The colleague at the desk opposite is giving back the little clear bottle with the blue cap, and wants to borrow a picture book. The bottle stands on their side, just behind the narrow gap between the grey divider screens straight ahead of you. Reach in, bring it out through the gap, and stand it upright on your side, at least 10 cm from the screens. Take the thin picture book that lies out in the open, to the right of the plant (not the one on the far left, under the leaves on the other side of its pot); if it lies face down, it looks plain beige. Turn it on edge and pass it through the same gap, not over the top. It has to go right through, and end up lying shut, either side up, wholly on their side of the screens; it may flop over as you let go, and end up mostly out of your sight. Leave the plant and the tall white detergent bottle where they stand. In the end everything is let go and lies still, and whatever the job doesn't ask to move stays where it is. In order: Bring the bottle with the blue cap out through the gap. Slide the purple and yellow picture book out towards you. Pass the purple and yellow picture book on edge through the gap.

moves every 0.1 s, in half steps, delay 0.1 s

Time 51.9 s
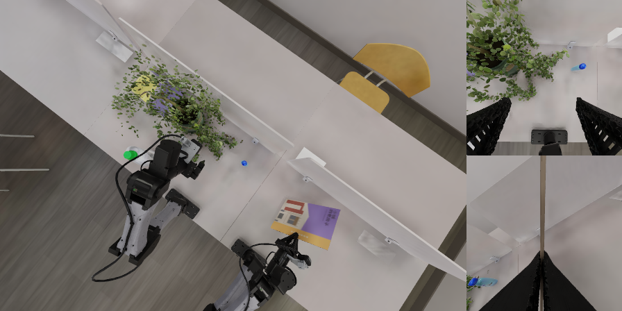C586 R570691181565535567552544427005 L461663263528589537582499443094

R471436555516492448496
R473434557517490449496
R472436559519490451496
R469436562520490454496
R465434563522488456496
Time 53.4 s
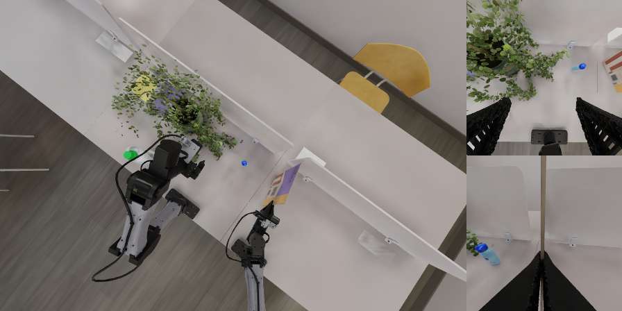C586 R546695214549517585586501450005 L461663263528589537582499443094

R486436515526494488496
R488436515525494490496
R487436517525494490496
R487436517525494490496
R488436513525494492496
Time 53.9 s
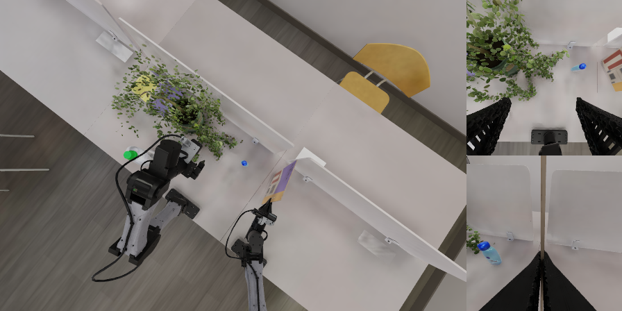C586 R544696216548516587588497452005 L461663263528589537582499443094

R491434510526496494496
R494434509526496496496
R494434509526496496496
R494434507526496496496
R494434507526496496496
R494434507526496496496
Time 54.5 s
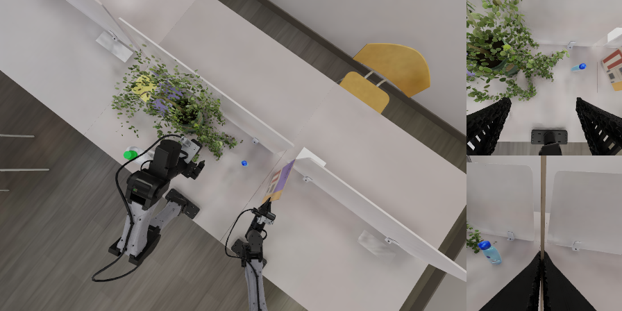C586 R544696217547515587588496453005 L461663263528589537582499443094

R494438507525496498496
R495446505523496500496
R497460503516498500496
R498478501510498501496
R498492501
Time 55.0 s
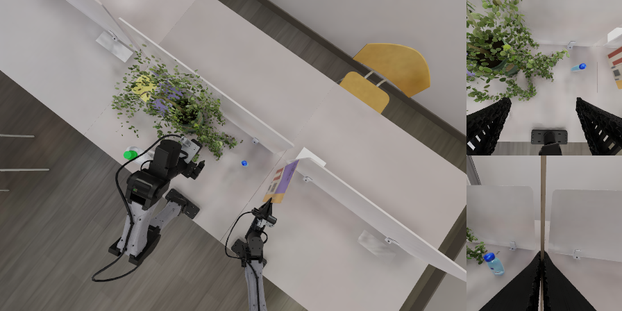C586 R544688218547505588588500453005 L461663263528589537582499443094

hold
R498506499
R500508500
R500508500
R500506500
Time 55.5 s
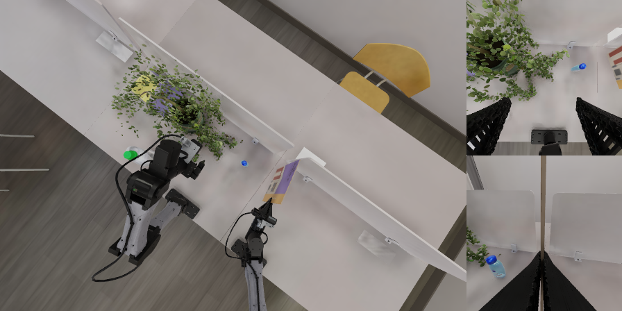C586 R543687218546504589589501454005 L461663263528589537582499443094

R500508500
R501506498
R501506498
R501506498
R500506500
R500506500
R500506500
R500506500
R509518515499502498496
R517530531501502496496
R528542553503504495496
R533532562512504493496
R534502560520504493496
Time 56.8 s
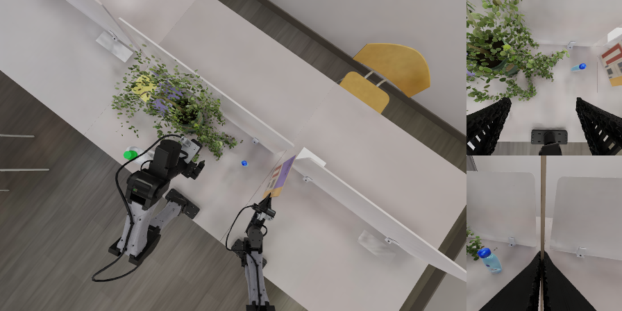C586 R545697223547509588589497454005 L461663263528589537582499443094

R537486565525506492496
R540490568521506491496
R543490573519508490496
R545494572515510491496
R545494572515510491496
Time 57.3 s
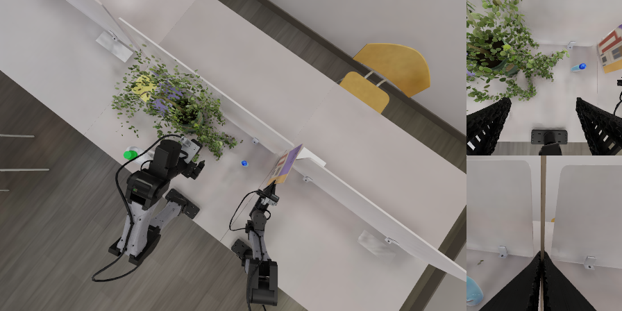C586 R551700238550501586586498450005 L461663263528589537582499443094

R547496572513510491496
R550504571511512490496
R552512569508514492496
R551514565506514491496
R554518562504514493496
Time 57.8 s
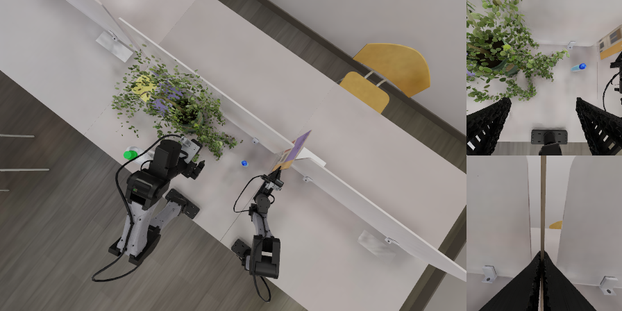C586 R558700255554493584584498446005 L461663263528589537582499443094

R561520559502516492496
R556522546500514494496
R560530547497514495496
R561538545493514496496
R554542539490512497496
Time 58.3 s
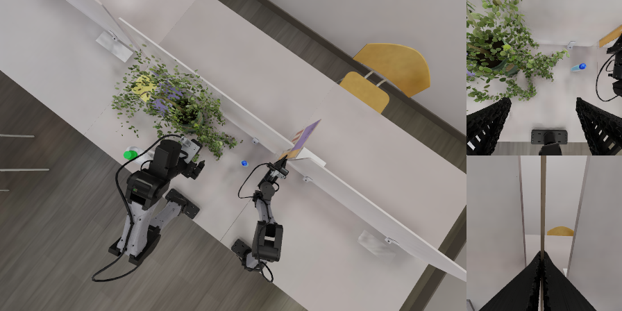C586 R566699268557485581581499442005 L461663263528589537582499443094

R550548532486510498496
R545550526486510498496
R545550526486508498496
R540550523486508498496
R536550513486508498496
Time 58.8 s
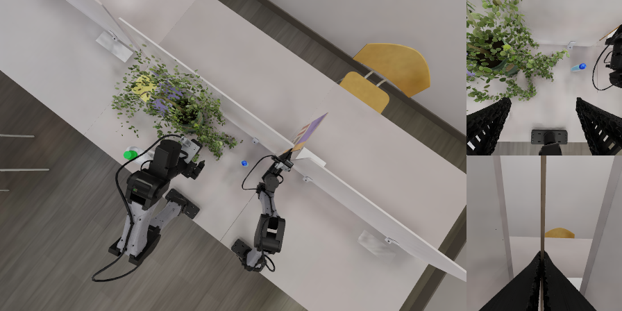C586 R572700276560484579579498439005 L461663263528589537582499443094

R530552510488506499496
R527554507490506499496
R526554505490506499496
R526554505490504499496
R528550505490504499496
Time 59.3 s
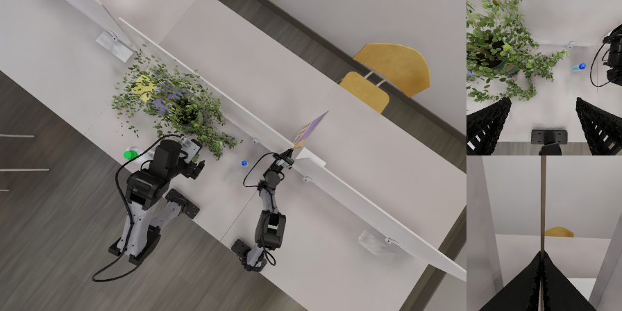C586 R574703278561485578579497438005 L461663263528589537582499443094

R526544503492504500496
R522540502492504500496
R519538499492504500496
R516536500492504500496
R517536498492504500496
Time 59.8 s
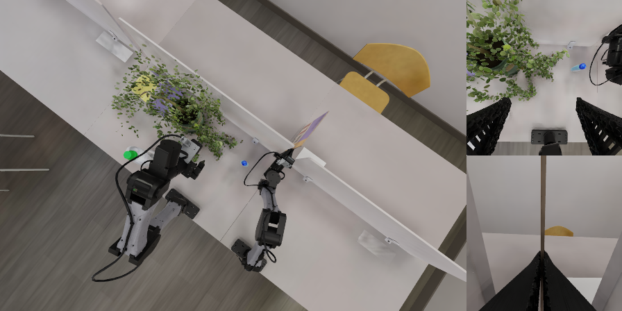C586 R575705279561485578578497438005 L461663263528589537582499443094

R517536498492504500496
R515534498492502500496
R513522497494502500496
R509518498
R504518499
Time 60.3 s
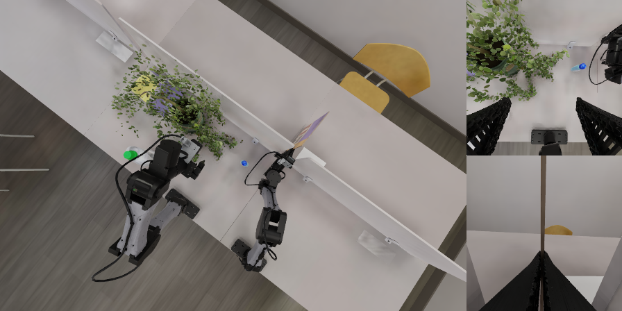C586 R577707279562486577578496437005 L461663263528589537582499443094

R502516499
R502516499
R502516499
R502516501
R502516499
R502516501
R500516500
R501516498
R502516499
R502514499
R501514498
R501514498
R501514498
R501514498
R500514500
R501514498
R501514498496500501514
R501514498496500501507
R500512500
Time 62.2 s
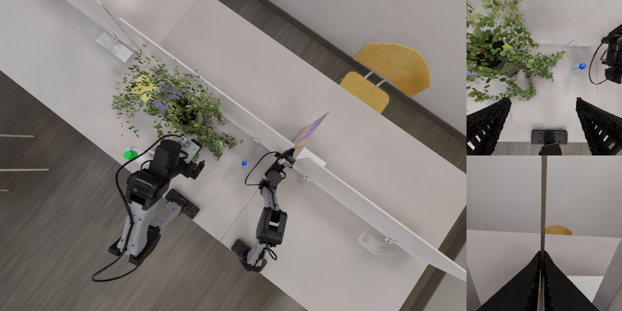C586 R578709279562488577577494437010 L461663263528589537582499443094

R492482500506500500500
R489458503513498497500
R489454503515498498500
R491456502515498498500
R481454487513498497500
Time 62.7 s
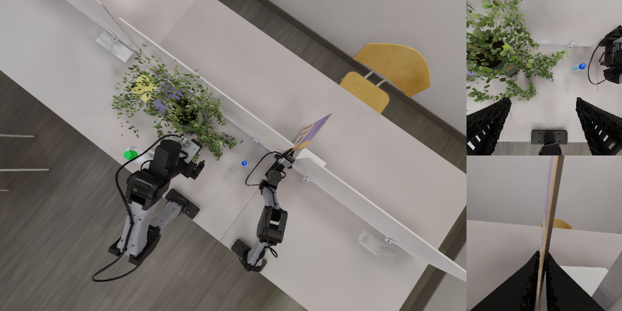C586 R579714278563493578577492437011 L461663263528589537582499443094

R470456472511498499500
R453456451508496502500
R443442442508496502500
R451432450512498501500
R455430451514500502500
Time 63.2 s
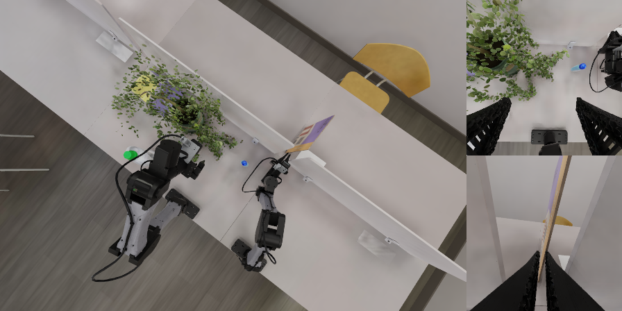C586 R572715270561497579579490439011 L461663263528589537582499443094

R459442450514500504500
R462454449509500504500
R474456466512500503500
R478454474514502504500
R480458474514502504500
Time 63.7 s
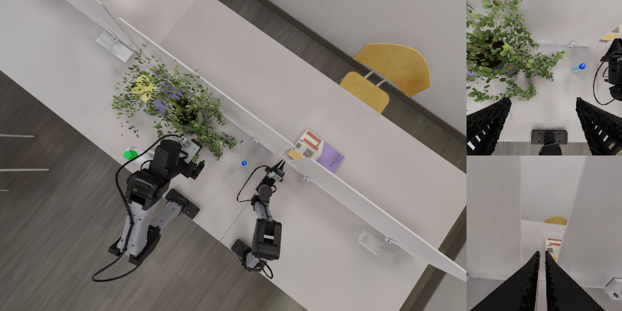C586 R564712261559498581580489441011 L461663263528589537582499443094

R478460472511502505500
R479458476513502505500
R485458479514502504500
R486462482514502504500
R488466482511502505500
